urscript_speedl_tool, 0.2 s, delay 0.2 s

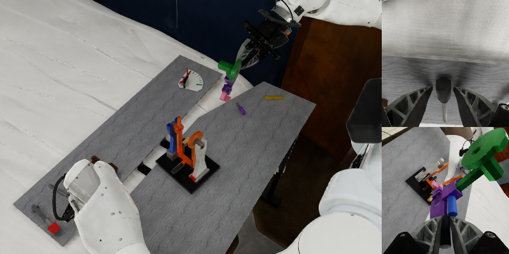R 140 607 719, -64 65 -40, -74 -67 10, 14. L -312 849 410, -40 89 24, -50 1 -87, 30. Camera 1038, 0 78 63, 100 0 0

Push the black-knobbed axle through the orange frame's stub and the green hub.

speedl(in_tool([0.000, 0.000, 0.000, 0.00, 0.00, 0.00]), a=5) # right
rq_move(255) # right
speedl(in_tool([0.000, 0.000, 0.000, 0.00, 0.00, 0.00]), a=5) # left
rq_move(255) # left
